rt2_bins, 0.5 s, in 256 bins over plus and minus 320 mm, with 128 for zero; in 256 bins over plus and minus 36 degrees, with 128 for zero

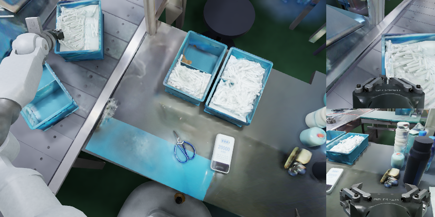R 308 -328 174, 80 25 -55, 29 -96 -2, 102. L 557 811 68, 61 35 -71, 49 -87 0, 4. Camera 207 144 990, 24 11 -97, 44 -90 0

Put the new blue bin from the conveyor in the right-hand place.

0 128 128 128 128 128 128 0 127 125 153 128 128 128 255
